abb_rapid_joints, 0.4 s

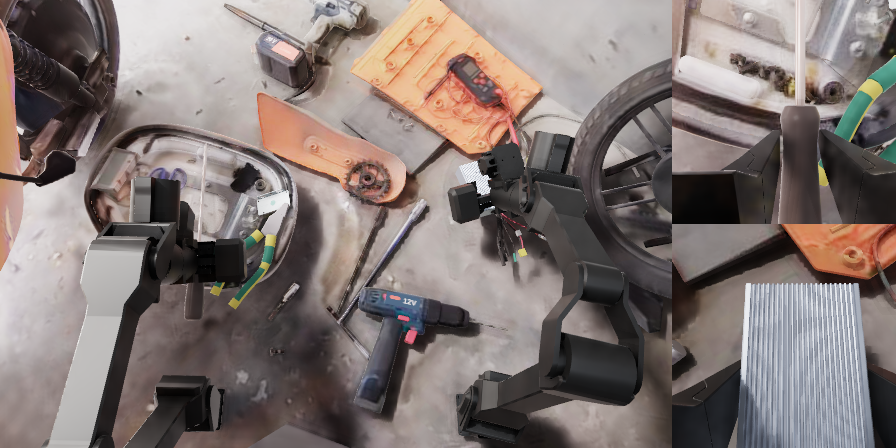R joints -12 99 58 -20 -17 -25, 397 -263 58, 51 18 -84, 31 -95 -2, 60. L joints 0 64 55 -66 -1 -4, 218 233 145, 26 2 -97, 7 -100 0, 20. Camera 32 1 853, 34 1 -94, 2 -100 -1
T_ROB_R: MoveAbsJ [-11.6,98.5,57.7,-20.4,-16.5,-25.5], vmax, fine, tool0;
T_ROB_R: g_MoveTo 60.2;
T_ROB_L: MoveAbsJ [0.2,64.4,55.4,-66.0,-1.0,-3.9], vmax, fine, tool0;
T_ROB_L: g_MoveTo 19.7;

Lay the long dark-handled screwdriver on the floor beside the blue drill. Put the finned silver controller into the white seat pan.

T_ROB_R: MoveAbsJ [-24.6,85.0,57.5,-31.9,-9.3,-13.5], vmax, fine, tool0;
T_ROB_R: g_MoveTo 19.3;
T_ROB_L: g_MoveTo 0.0;
